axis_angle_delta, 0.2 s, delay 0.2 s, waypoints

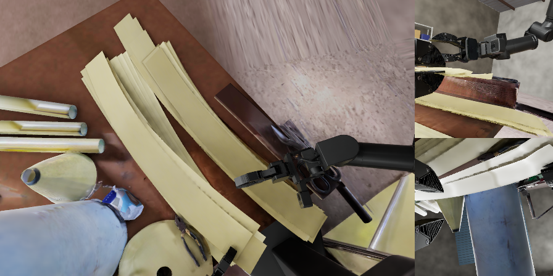R 328 122 196, 26 96 -10, 20 4 98, 37. L 151 252 150, 41 -91 -4, -14 -2 -99, 5. Camera 365 220 970, 18 -11 -98, -51 -86 0

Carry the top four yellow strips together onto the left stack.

right position: -1.0 -4.5 1.8; rotation: 0.47 -0.81 -0.34 0.6; gripper: 6.8
left position: -0.6 -0.4 -4.8; rotation: 0.87 -0.49 0.00 5.5; gripper: 2.5
